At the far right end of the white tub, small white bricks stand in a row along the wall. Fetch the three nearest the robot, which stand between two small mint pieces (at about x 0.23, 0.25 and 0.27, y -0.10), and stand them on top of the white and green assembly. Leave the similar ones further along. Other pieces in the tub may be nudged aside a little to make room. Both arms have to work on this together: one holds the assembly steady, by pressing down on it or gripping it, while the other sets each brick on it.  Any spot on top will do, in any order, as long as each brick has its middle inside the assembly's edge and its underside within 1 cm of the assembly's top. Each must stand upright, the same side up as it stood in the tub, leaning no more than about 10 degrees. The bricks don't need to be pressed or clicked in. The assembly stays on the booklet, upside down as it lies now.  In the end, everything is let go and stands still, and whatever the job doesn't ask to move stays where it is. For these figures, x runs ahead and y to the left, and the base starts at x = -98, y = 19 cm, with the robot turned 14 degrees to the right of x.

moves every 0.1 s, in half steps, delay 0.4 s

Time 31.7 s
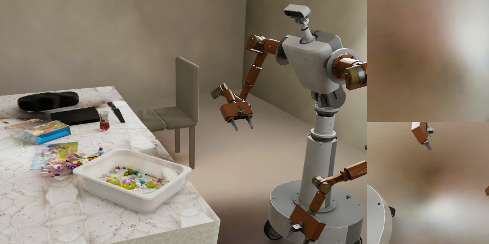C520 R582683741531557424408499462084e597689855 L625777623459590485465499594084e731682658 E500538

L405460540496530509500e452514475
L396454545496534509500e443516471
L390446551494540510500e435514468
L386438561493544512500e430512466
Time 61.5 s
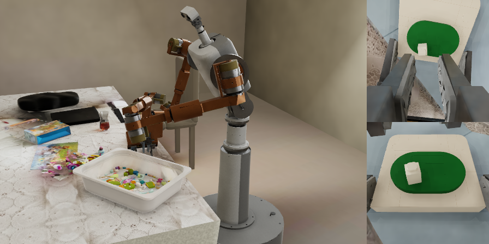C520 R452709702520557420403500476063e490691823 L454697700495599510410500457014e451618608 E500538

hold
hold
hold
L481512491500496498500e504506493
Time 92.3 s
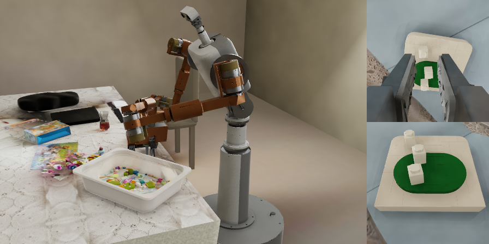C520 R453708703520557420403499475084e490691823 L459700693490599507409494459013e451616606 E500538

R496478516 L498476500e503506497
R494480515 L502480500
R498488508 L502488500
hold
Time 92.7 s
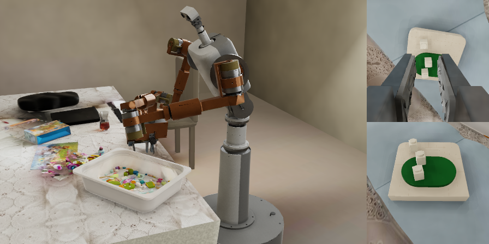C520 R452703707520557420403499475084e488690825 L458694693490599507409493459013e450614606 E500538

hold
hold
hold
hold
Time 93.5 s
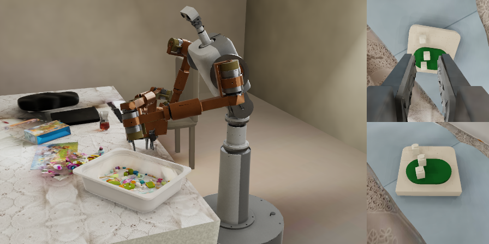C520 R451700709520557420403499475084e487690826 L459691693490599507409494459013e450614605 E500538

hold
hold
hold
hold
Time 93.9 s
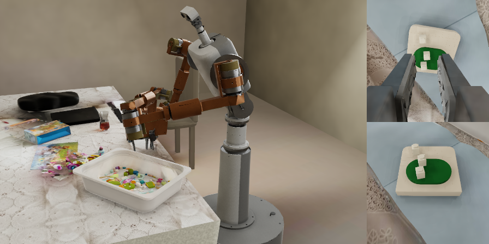C520 R451700709520557420403499475084e487690826 L459691693490599507409494459013e450614605 E500538

done
